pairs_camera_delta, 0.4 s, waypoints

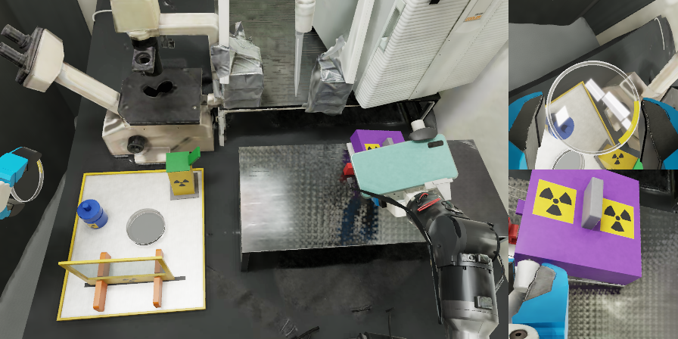R 265 28 759, 0 -22 98, 99 -15 -3, 17. L -456 17 700, -19 -24 95, 40 -90 -15, 97. Camera 856, 6 -51 -86

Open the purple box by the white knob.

R: position x=+37 y=-26 z=-34 rotation rx=+0.4 ry=+5.1 rz=-3.0 grip=-6 | L: position x=+0 y=+0 z=+0 rotation rx=+0.1 ry=+0.0 rz=-0.1 grip=-4
